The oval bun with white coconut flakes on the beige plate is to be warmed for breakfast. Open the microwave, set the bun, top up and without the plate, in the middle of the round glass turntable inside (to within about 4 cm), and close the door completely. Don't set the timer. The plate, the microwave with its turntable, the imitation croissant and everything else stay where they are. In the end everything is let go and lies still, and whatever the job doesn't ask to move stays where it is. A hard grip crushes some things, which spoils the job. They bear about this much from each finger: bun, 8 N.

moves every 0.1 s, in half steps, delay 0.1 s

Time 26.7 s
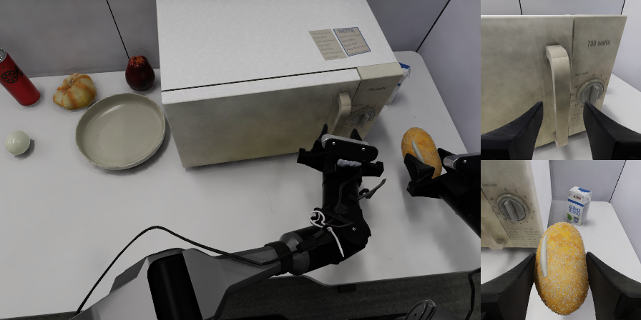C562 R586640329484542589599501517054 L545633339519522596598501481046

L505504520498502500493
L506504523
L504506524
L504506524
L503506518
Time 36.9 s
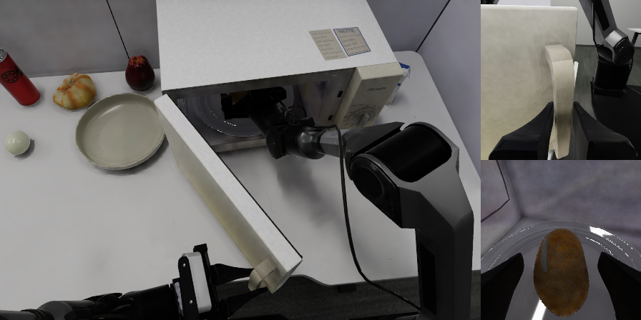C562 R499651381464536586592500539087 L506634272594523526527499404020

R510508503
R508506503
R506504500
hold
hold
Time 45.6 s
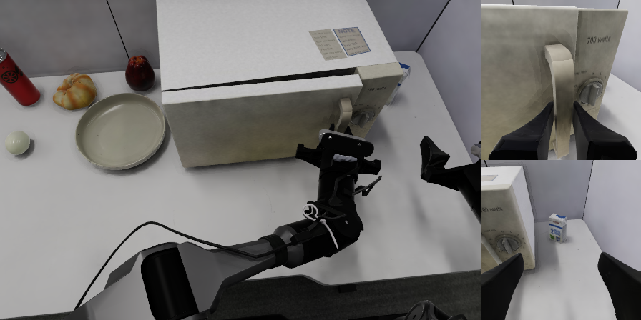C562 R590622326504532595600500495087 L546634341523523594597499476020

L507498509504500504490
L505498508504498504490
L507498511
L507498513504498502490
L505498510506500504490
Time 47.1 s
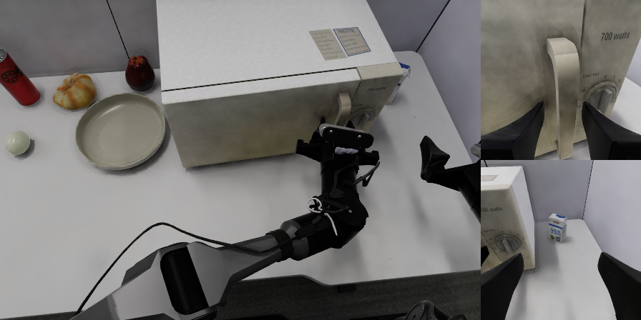C562 R590622326504532595600500495087 L545636345517524596598501482043

L506492498
L504494498
L502496498
hold
hold
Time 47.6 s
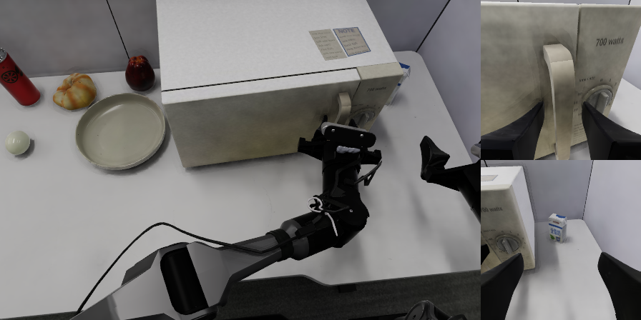C562 R590622326504532595600500495087 L546634345518523596598501481043

hold
L499498482500502500500
L497494464
L486476441500510498500
L486456417502518496500
L475432422504528494500
L468416438505534492500
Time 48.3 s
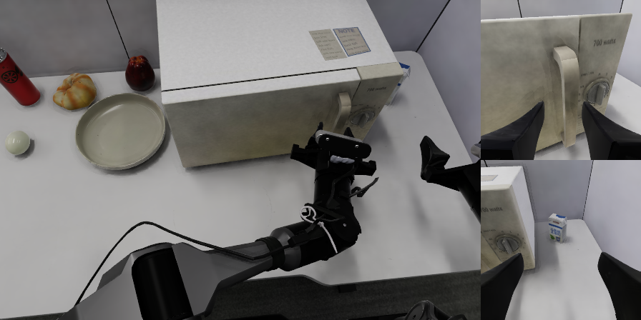C562 R590622326504532595600500495087 L542631337523522595597504476043

L455412457503534492500
L446414470502534494500
L461444483500522494500
L479476490498510496500
L495498492
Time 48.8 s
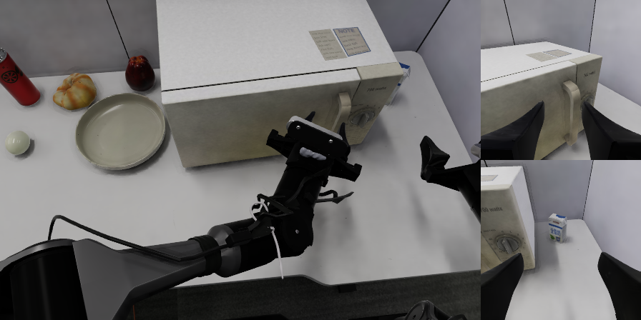C562 R590622326504532595600500495087 L534614331543518588590502456043

L501508490
L501506490
L499504490
L499502492
L501500492
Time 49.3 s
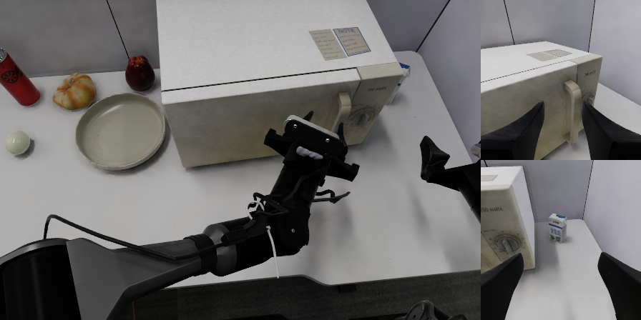C562 R590622326504532595600500495087 L533614331544519588589502455043

L500500496
hold
hold
hold
hold
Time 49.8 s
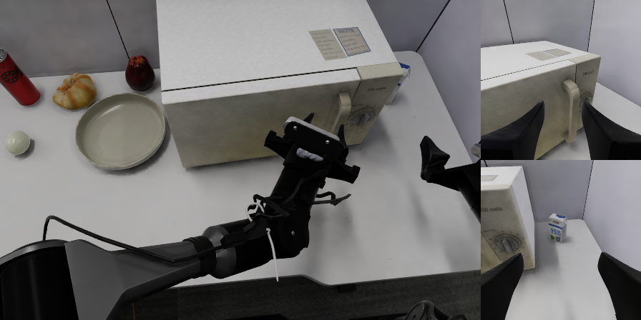C562 R590622326504532595600500495087 L533614330544519588589501455043

hold
hold
hold
hold
hold
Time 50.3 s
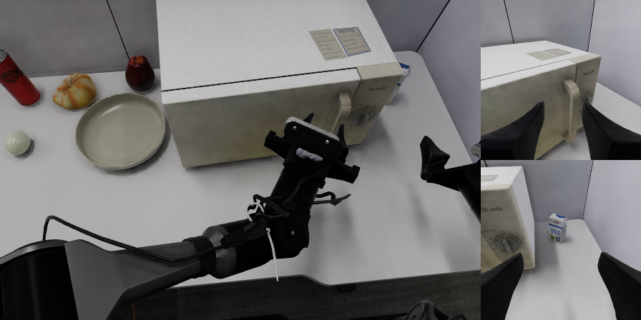C562 R590622326504532595600500495087 L533614330544519588589501455043

hold
hold
hold
hold
hold
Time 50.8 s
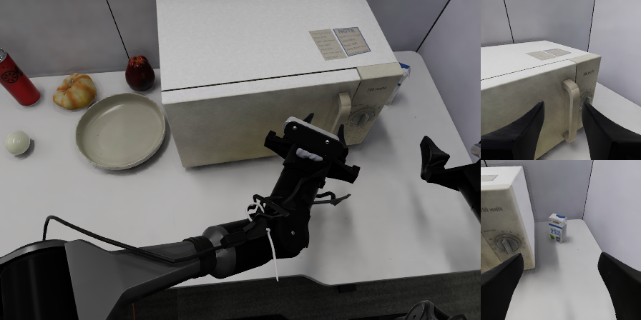C562 R590622326504532595600500495087 L533614330544519588589501455043

hold
hold
hold
hold
hold
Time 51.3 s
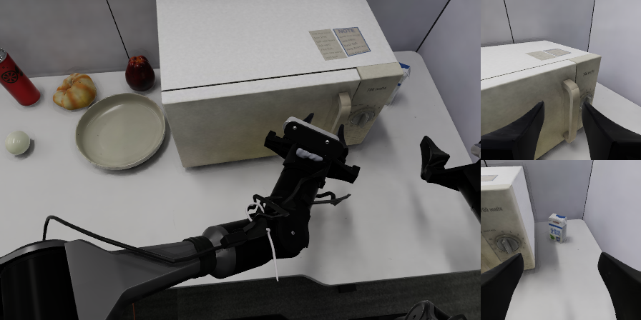C562 R590622326504532595600500495087 L533614330544519588589501455043

done
